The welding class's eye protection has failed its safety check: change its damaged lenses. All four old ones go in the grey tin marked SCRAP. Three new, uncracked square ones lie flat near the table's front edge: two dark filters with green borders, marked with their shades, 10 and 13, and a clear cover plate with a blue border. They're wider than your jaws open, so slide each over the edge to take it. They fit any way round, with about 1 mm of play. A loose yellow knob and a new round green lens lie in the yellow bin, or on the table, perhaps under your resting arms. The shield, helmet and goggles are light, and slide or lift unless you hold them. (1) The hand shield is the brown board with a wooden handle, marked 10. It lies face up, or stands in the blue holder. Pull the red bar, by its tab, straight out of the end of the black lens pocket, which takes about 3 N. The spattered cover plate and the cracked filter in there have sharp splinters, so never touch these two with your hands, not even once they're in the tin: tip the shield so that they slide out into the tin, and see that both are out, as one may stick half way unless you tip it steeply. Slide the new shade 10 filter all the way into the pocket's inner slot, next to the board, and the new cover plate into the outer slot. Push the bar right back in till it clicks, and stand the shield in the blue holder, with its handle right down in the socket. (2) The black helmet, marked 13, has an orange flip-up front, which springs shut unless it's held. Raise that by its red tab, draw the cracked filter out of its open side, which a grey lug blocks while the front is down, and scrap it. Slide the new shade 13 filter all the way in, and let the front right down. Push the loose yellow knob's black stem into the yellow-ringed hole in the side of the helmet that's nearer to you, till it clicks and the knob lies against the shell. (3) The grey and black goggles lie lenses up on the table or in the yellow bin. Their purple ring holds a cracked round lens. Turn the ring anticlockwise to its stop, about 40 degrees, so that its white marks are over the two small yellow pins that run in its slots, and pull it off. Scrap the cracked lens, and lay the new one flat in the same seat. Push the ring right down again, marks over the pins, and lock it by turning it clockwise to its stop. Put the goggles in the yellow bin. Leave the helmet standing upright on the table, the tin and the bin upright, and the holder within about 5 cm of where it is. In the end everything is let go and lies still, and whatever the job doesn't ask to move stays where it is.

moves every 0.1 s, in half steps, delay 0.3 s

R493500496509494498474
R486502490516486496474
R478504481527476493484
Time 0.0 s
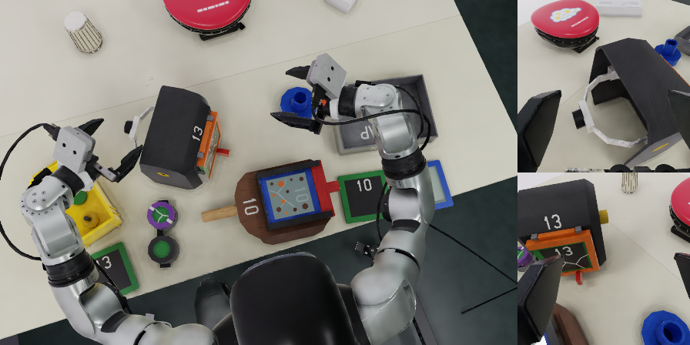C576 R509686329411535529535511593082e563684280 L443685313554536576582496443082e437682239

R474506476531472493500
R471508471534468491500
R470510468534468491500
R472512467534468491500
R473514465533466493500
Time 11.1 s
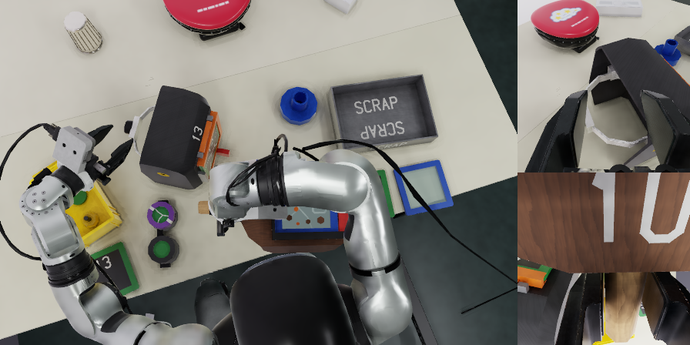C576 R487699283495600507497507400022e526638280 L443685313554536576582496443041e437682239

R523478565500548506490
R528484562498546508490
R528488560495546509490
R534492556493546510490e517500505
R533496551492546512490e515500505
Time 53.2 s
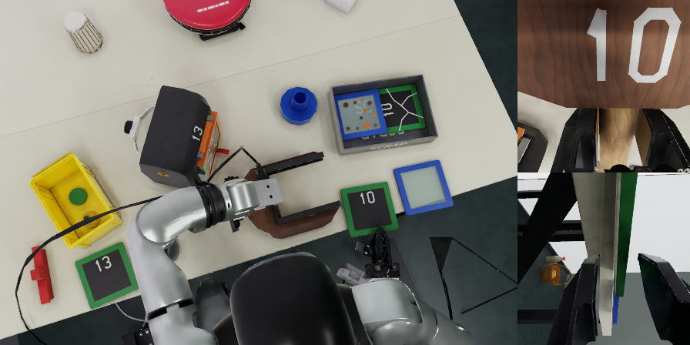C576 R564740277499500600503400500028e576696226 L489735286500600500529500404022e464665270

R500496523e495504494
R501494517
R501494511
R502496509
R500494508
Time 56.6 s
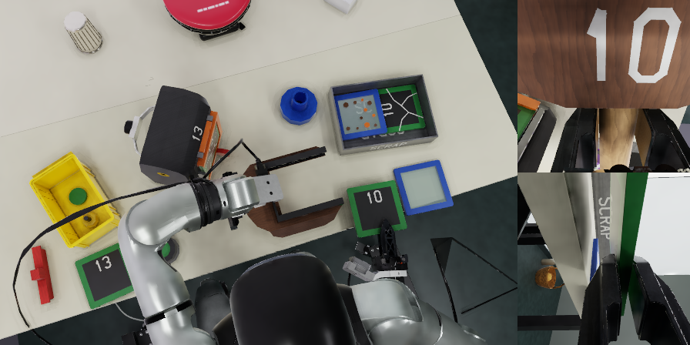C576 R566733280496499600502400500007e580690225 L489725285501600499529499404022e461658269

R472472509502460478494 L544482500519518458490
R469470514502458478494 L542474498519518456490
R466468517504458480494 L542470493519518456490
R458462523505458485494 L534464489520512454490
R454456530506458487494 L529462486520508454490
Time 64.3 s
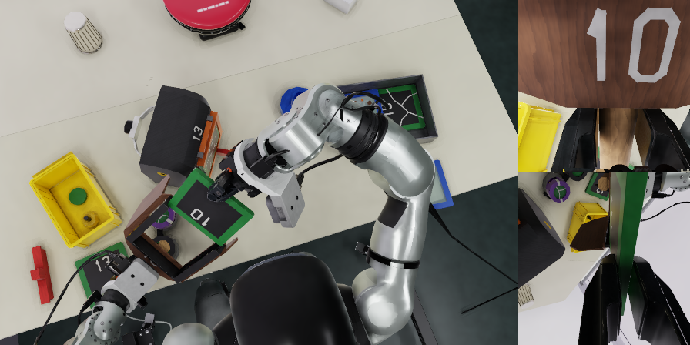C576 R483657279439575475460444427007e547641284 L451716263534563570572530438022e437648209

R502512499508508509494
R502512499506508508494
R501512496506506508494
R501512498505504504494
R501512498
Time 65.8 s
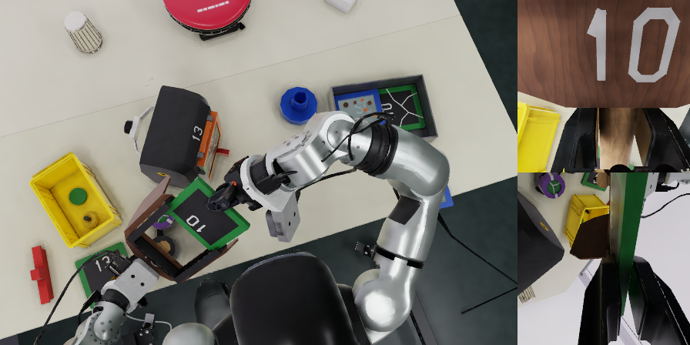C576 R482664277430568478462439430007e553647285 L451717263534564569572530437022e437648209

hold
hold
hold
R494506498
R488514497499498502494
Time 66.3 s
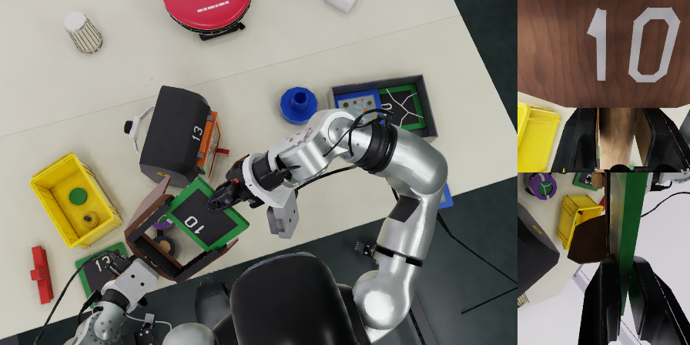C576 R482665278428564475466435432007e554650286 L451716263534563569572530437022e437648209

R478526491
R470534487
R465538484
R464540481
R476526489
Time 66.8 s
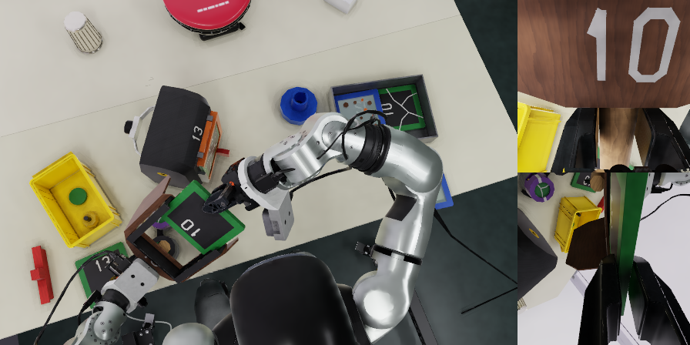C576 R479668276428564473467434432007e553652287 L451716263534563569572530437022e437648209

R478524489
R480522490
R477528487
R485516494
R487514494
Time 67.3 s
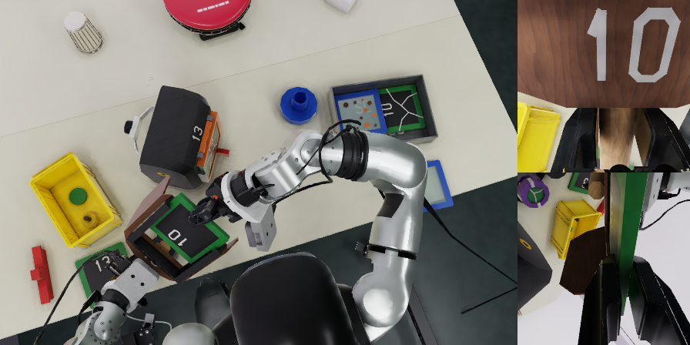C576 R473674273427564473468434432007e549656289 L451717263534563569572530437022e437648209

R489512495
R488516492
R488514492
R488514492
R489514495
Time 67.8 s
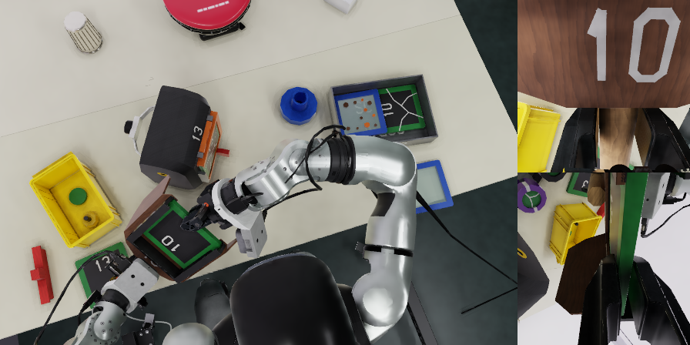C576 R470678272427564474467434432007e546658289 L451717263534564569572530437022e437648209

R491510495
R495506496
R499504498
hold
hold
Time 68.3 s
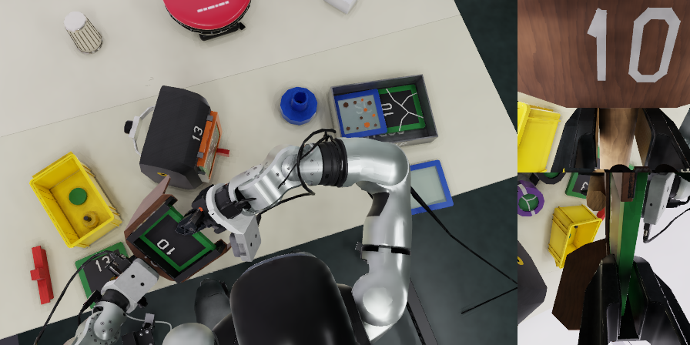C576 R468680271427564474467434432007e544660289 L451717263534564569572530437022e437648209

R498504499
R496506499
R496504499500500500514
R498502499500500500514
R500500500500500500511
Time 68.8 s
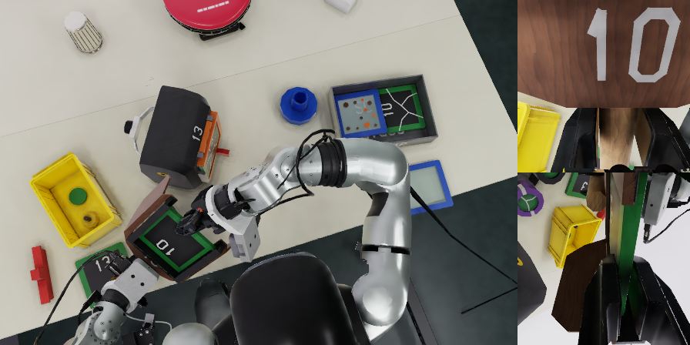C576 R468681270427563474467434432007e544660290 L451717263534564569572530437022e437648209

R502498501
R513486506
R524474511
R535460516
R539454518
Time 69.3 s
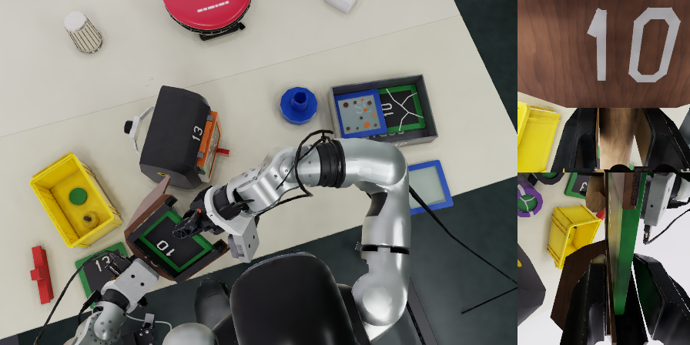C576 R468681270427563474468434432019e544660289 L451717263534564569572530437022e437648209

R543460523498502499500
R545468524496506499500
R551498532490516497481
R556520537486524498481
R547530531487522496492
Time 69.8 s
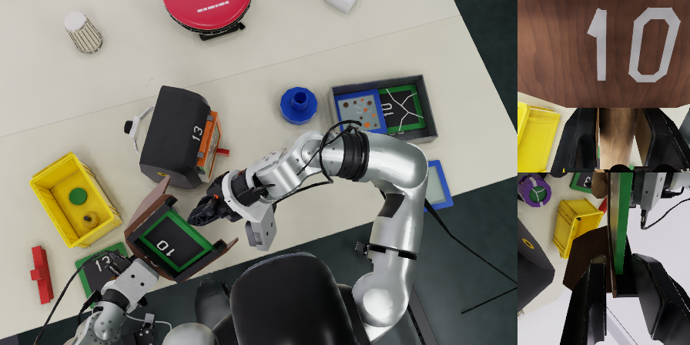C576 R476673276427564475466434433019e552656288 L451717263534564569572530437022e437648209

R546530526487522496500
R548534527487524496500
R550536529487524496500
R548534527489526495500
R554538528490528493500
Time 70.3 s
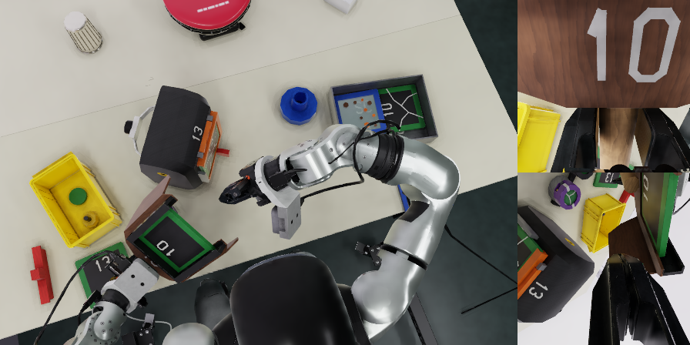C576 R486679283425564482453430446000e562658284 L451717263534564569572530437022e437648209

R549534525490526493500
R550534523489526495500
R553536526487530494500
R550534523490526493500
R548534522489526495500
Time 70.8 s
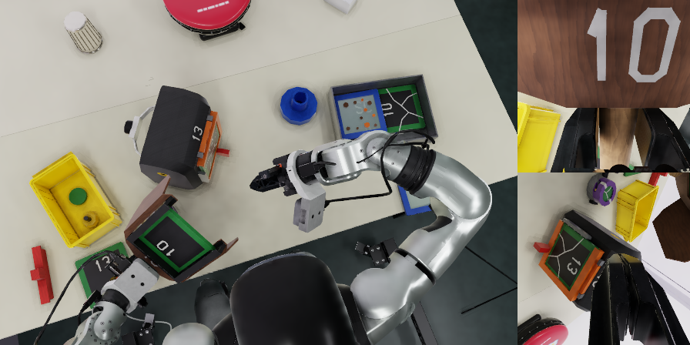C576 R498687289425566492440428464000e573659277 L451717263534564569572530437022e437648209

R555538525487530494500
R550532523489526495500
R550530521489526495500
R557534525489530495500
R556534523490530493500
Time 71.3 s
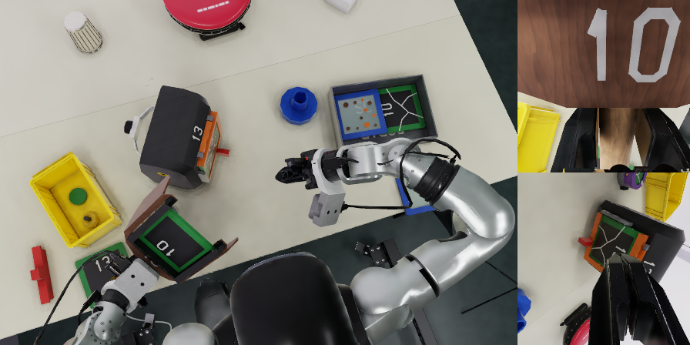C576 R509695295428569502431429484000e579658270 L451717263534564569572530437022e437648209

R555534520490530493500
R560538522489532495500
R557534519489528495500
R559536518489530495500
R566538517490532493500
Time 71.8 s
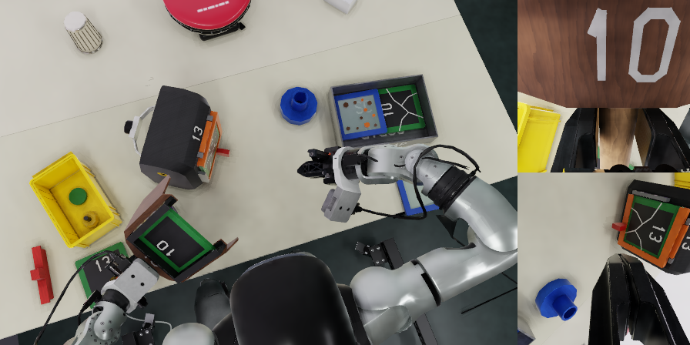C576 R520702299432572511428431504000e582656265 L451717263534564569572530437022e437648209

R562536516490530493500
R563536514490530493500
R569538512490534493500
R564534510490532493500
R566534511489532495500
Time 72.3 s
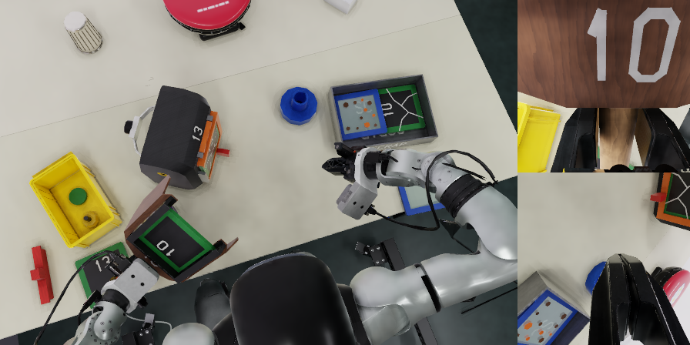C576 R532709303438576519428435524000e583654262 L451717263534564569572530437022e437648209

R570538510489536495500
R565536507489532495500
R569534508492534493500
R574536509492536493500
R565532507491532495500
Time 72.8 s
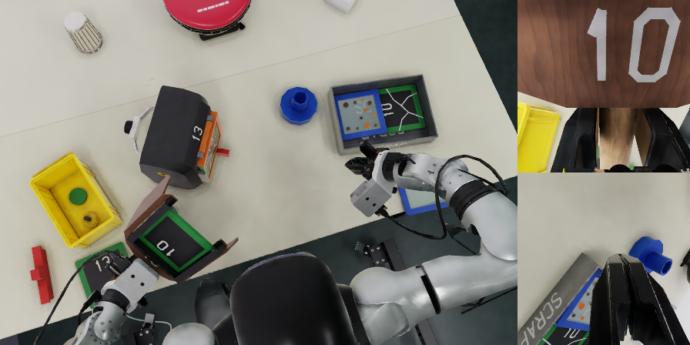C576 R545717306447580527433440544000e584653260 L451717263534564569572530437022e437648209

R568532510492534493500
R570534510491538495500
R563530506492532493500
R566528509493536494500
R573532513493540494500
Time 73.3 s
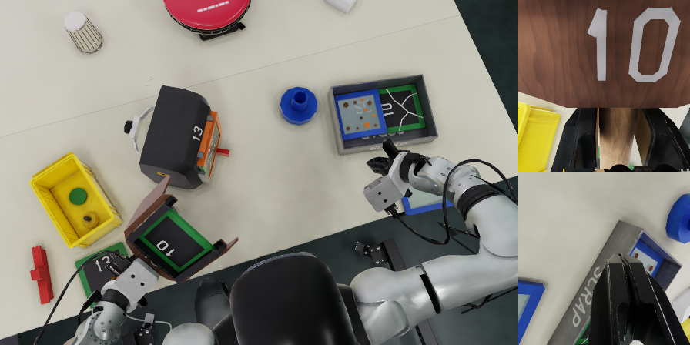C576 R558723308457583534443445561000e584654260 L451717263534564569572530437022e437648209

R562528510493532494500
R563524512495532494500
R562522510496532493500
R564524508496532493500
R547516503495522494500
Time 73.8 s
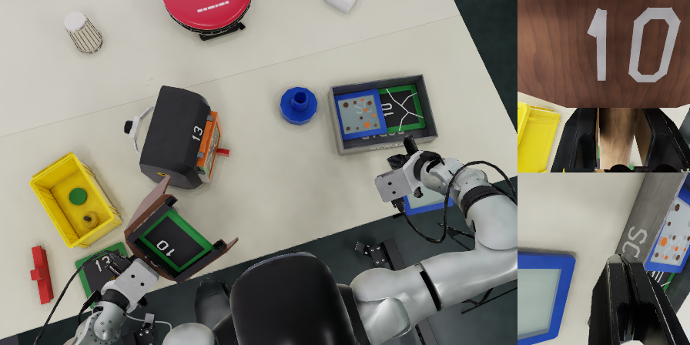C576 R569729312468586541457449574000e584657261 L451717263534564569572530437022e437648209

R541512502495518494500
R539512501495518494500
R540512499497518495500
R536510498497516495500
R534508498497514495500
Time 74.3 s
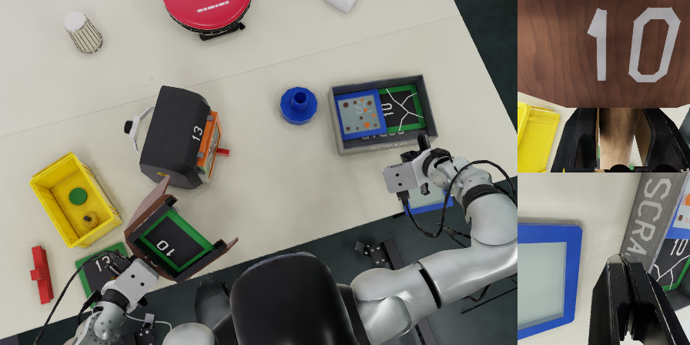C576 R577732314477587544468450581000e584660263 L451717263534564569572530437022e437648209

R530508498497514495500
R532510497495514494500
R530510496495514494500e504512495
R526508495497510497500e504510493
R516498501501506498500
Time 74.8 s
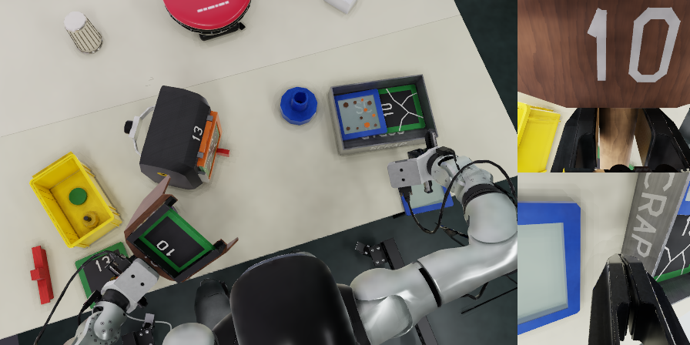C576 R581734316482587546475451583000e584662263 L451717263534564569572530437022e437648209

R510490507
R511498497
R512500493
R512500493
R510500493
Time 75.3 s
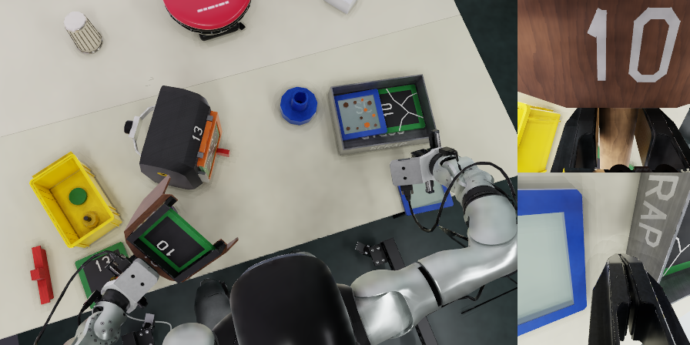C576 R584735316485587547479451585000e584663263 L451717263534564569572530437022e437648209

R510500495
R509500497
R507500498
R505500497
hold
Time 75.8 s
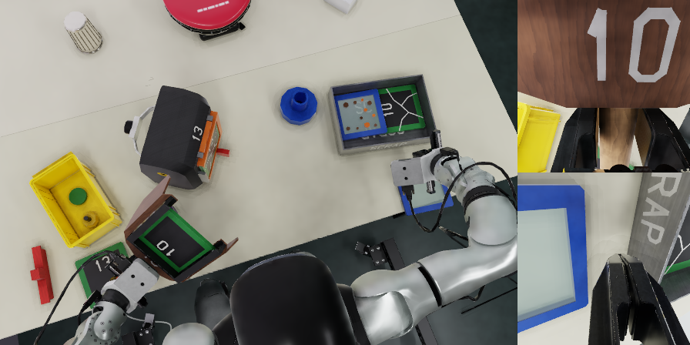C576 R584735316486588546479452585000e584663263 L451717263534564569572530437022e437648209

hold
hold
hold
R502508501
R502518499499500498500
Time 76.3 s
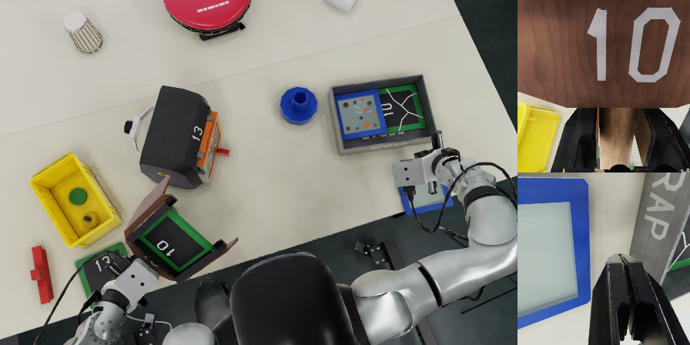C576 R585735315486588545479453585000e584663263 L451717263534564569572530437022e437648209

R506526495
R507528492
R509520482
R510510474
R506504473
R501502475
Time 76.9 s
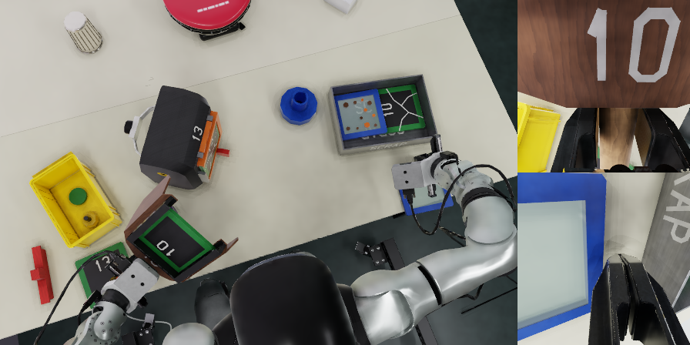C576 R586739314488589545478454586000e584665263 L451717263534564569572530437022e437648209

R497490489506500502500
R497480495510502501500
R498474491522506502500
R497474480527510506500
R500482458536512506500
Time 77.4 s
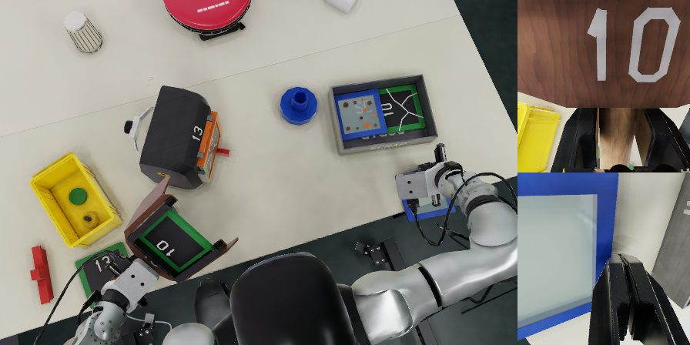C576 R588738310488588547478452585000e585663261 L451717263534564569572530437022e437648209

R499488448541512508500
R502492436543512509500
R505490435544512507500
R509494434544514507500
R507502433544514507500
